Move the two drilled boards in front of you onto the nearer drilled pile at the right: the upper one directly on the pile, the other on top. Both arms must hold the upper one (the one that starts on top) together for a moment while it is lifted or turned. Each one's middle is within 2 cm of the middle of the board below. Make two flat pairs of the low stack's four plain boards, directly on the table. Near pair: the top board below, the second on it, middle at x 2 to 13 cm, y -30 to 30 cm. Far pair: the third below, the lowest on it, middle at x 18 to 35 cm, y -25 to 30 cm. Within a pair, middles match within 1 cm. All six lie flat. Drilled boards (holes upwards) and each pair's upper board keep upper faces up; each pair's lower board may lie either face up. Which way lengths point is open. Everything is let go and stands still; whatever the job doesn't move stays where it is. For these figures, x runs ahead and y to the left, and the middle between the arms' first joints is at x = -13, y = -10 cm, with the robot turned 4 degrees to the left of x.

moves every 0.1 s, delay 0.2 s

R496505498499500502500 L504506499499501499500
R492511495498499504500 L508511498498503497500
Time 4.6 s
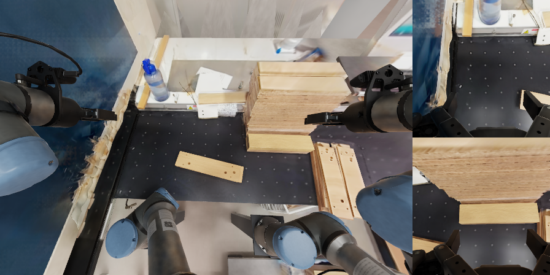C564 R589597310502589546600500496088 L409596315500588548600500499087

R484523490496498508493 L517524496495505494495
R479530487494498510493 L523532495493507492495
R472541484492498514487 L530545494490509490490
R468547482491498516494 L533550494489510489494
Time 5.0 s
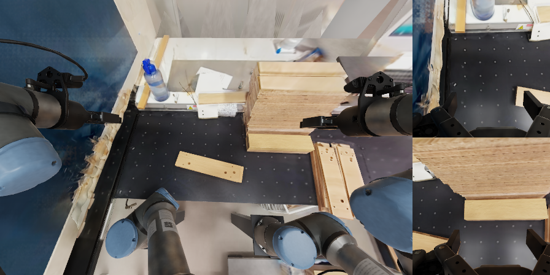C564 R585603308495590543600506497084 L413602314506590544600496495085

R466552481491499518488 L535555494488510488490
R466552481492499518494 L535555495488510488494
R467553482492500518486 L535556496487510488490
R468554482492500518493 L535556496487509488494
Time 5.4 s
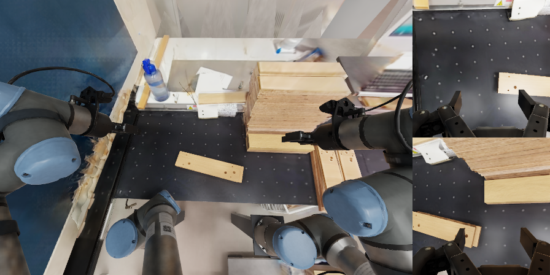C564 R574620301476591533596526498071 L425620311524593529597480484075

R468555483492501519487 L535557497487508488490
R468556483492501519494 L535557498487508488495
R468558483493502519487 L535558499487508488490
R468559483493503519493 L535558499486507488494
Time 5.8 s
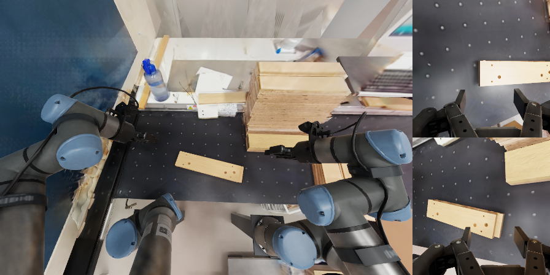C564 R562640295455586524588548494057 L437640310540591511590463478064

R470560483494503519489 L532559499487506489490
R472560484494503519495 L530560499487505489495
R481557489497502515494 L520557499491503490495
R489552493498502512500 L512552500494502491500
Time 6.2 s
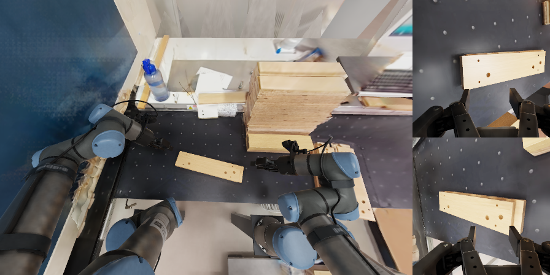C564 R550661289436574519573567486045 L450662310553584492581446478054

R497538497500501507500 L504537500497501494500
R499527498500500505500 L501526500498500496500
R500512500 L500511500
R500505500 L500505500
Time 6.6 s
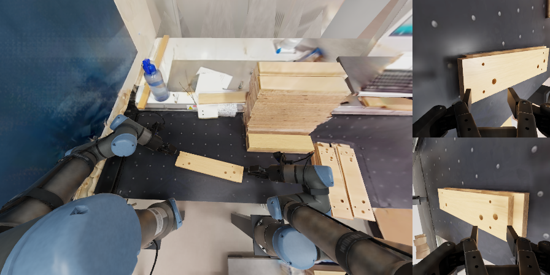C564 R546678286427565519563576483041 L454678310561578484575437480051

hold
hold
hold
hold
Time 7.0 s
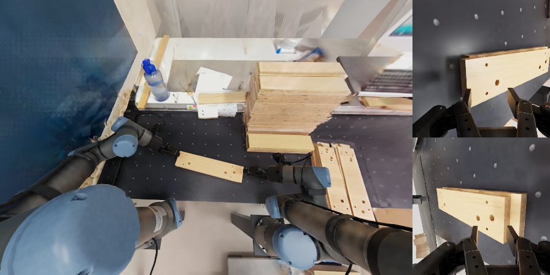C564 R546681286426564519562577484041 L454681310562577484574436481051

R500506500 L500507501
R500512500 L501514501
R501523498 L501524500
R501527498 L502529499
R501528498 L501529500
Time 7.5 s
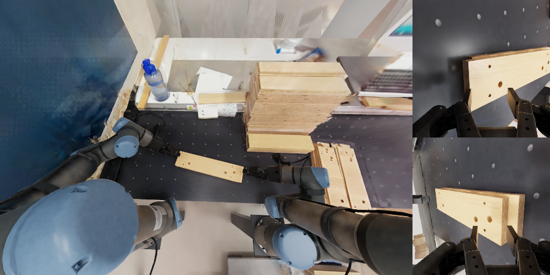C564 R546682286426564519562577484041 L454683310562577484574436481051

R500524499 L502526500
R500517499 L502518500
R500512498 L504512498
R500506499 L506506498
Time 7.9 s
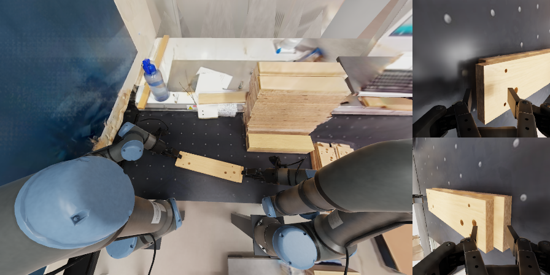C564 R547692286426564519562577485041 L454693310562577484574436481051

R500504499 L509504497
L507502498500500500472
L503501499500500500472
L500495500500500500473
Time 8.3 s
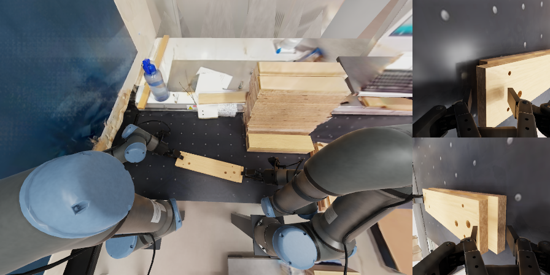C564 R547695286426564519562577484041 L456696309562577484574436481051

L500490500500500500486
L506488499500500500486
L513490498501500500487
L520494496
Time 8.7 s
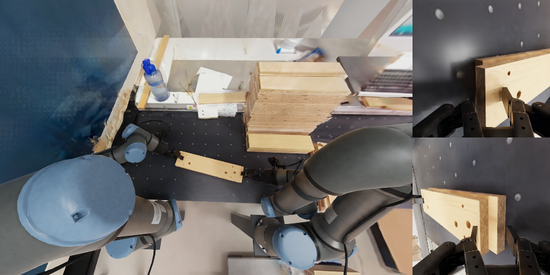C564 R547695286426564519562577484041 L457695309562577484574436481037

L521498494
L515500496
L509500498
R500500500500500500477 L501499500
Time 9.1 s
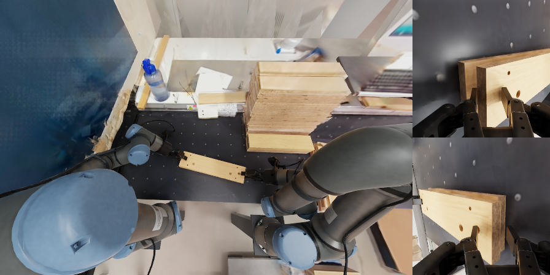C564 R547695286426564519562577484041 L464692307562577484574436481035

R500500500500500500477 L497499501
R500498500500500500480 L496499501
R502496499500500500489 L498499501
R500488500500500500489 L499494501500500500491
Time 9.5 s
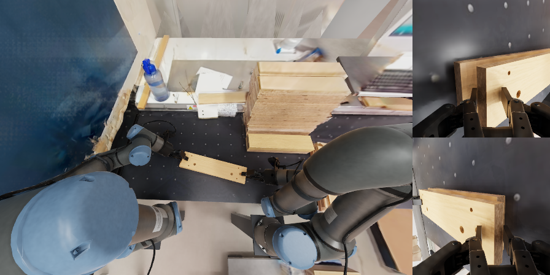C564 R547695286426564519562577484030 L465692307562577484574436481033

R501481499500500500489 L500490500500500500491
R500476500 L500485501500500500491
R500475500 L500484501
R500484500 L500489500
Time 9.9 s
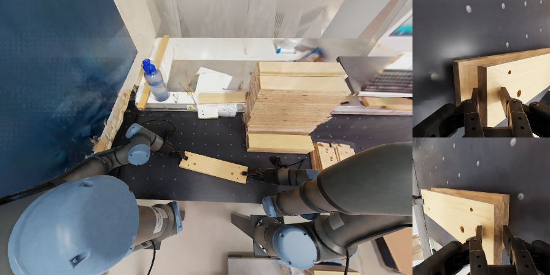C564 R547691286426564519562577484029 L465690307562577484574436481032

R500492501 L500495500
hold
hold
R508498499 L508499499
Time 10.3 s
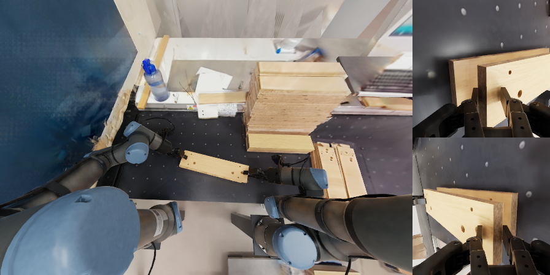C564 R547686285426564519562576484029 L465687307562577484574436481032

R515497498 L516498498
R532495497 L532496497
R543494496 L543495496
R560492495 L560493494
R567491493 L567492492
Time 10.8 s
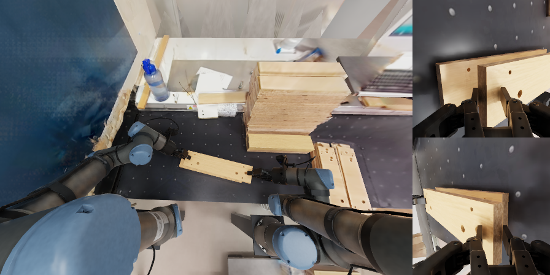C564 R555685285426565518562576483029 L472686307562577484574436481032

R574490493 L574492491
R575490492 L575492491
R576490492 L576491492
R575491491 L575491492
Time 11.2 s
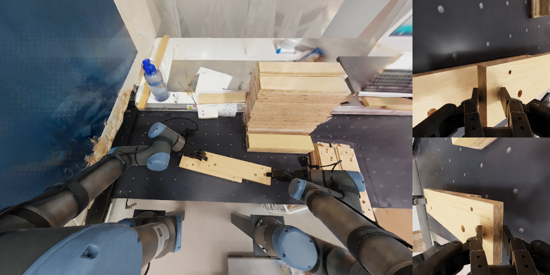C564 R579682282426564519562577484028 L497683304562577484574436481032

R575492492 L575492492
R575492492 L575492492
R575492492 L575492492
R574492491 L575492492
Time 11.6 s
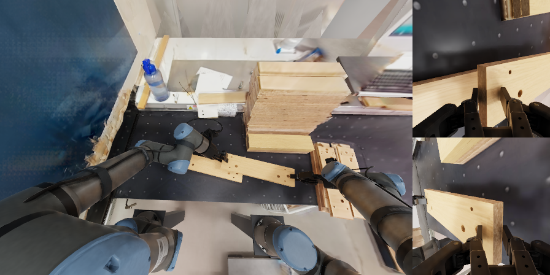C564 R607679279426564519562577484028 L524680301562577484574436481032

R574494491 L574494491
R574495492 L574495491
R573498492 L573498491
R574499493500499500490 L573499491
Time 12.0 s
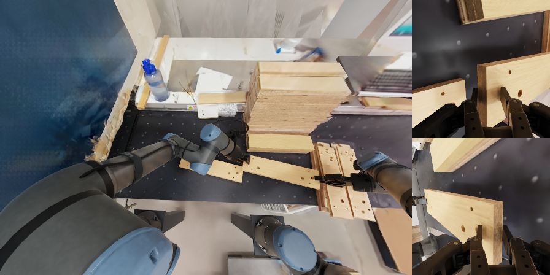C564 R631676277426564519562577484028 L548678298562577484574436481032

R573501493 L572501490500499500490
R573501493500498500490 L572501490
R573501493 L572501491500498500490
R573501493 L572501491
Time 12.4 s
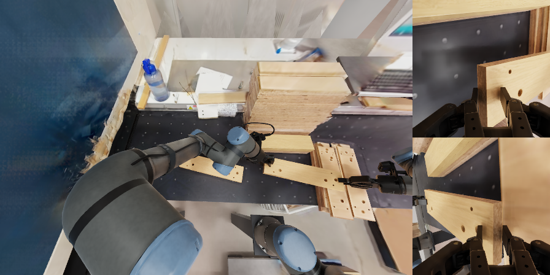C564 R662676275425564518562577485028 L578677294562576484574436482032

R572501493500499500490 L572501491500498500490
R573501493 L572502491
R566504493500498500490 L565505492
R558508494 L558509493500499500490
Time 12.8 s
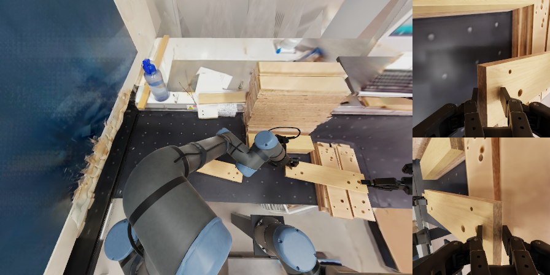C564 R688676273425564517563577486028 L605677291563576486575435483032

R534517496 L534518496
R517523497 L517523498
R502520498 L502520500
R501514499 L501515500
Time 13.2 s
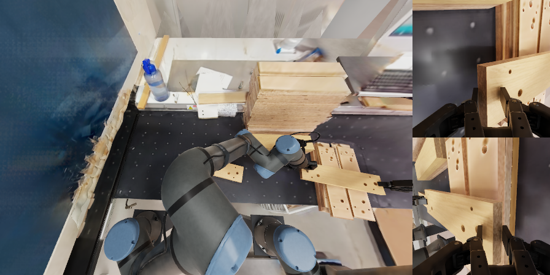C564 R707679271425564516563577487028 L623680289563576486575435484032

R500508499 L500508501
R499507499 L500507501
R500504499499500500515 L499504501500500501521
R501502498499500500515 L498503501500500501521
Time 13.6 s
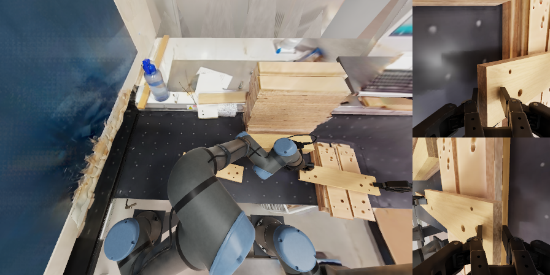C564 R707685271425564516563577487028 L624686289563576486575435484031

R505501498499500500515 L494501502500500500521
R509500497500500500505 L491500503501499500510
R507500497 L493499502
R503500498 L497498502
